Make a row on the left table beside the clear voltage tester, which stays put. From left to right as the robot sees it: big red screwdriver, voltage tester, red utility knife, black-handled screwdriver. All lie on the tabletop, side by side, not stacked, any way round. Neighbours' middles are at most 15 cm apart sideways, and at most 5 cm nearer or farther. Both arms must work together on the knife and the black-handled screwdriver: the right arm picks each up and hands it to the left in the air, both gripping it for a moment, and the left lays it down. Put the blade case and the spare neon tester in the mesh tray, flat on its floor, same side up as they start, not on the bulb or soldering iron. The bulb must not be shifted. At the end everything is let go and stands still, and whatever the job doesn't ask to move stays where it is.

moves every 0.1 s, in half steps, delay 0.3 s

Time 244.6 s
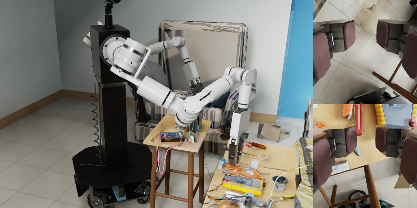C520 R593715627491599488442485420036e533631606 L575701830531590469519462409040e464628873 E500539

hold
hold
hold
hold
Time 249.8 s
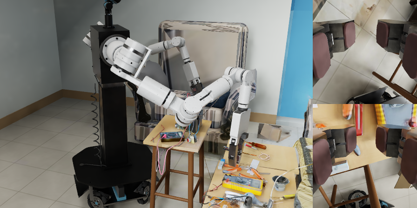C520 R593715626491599488442485420041e533631606 L575701830531590469519462409040e464628873 E500539

hold
hold
hold
hold
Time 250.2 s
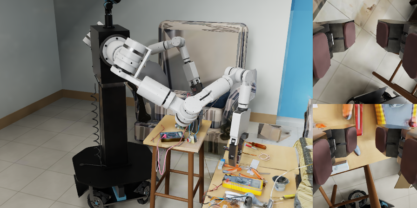C520 R593715626491599488442485420041e533631606 L575701830531590469519462409040e464628873 E500539

hold
R501512503500500500496
R503522503500500500493
R502522501
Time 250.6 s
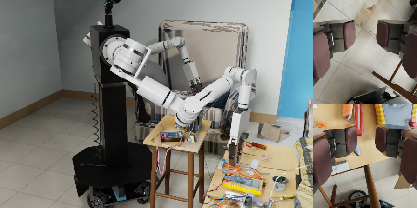C520 R593715626491599488442485420041e533631606 L575701830531590469519462409040e464628873 E500539

R501520503497498501506
R501514503
R499512502
R500514500500500500505
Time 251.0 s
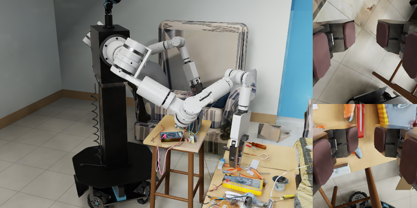C520 R594719627491599487442484420035e533632606 L575701830531590469519462409040e464628873 E500539

R500516500
R500514500
R500508500
R500508500e497512509
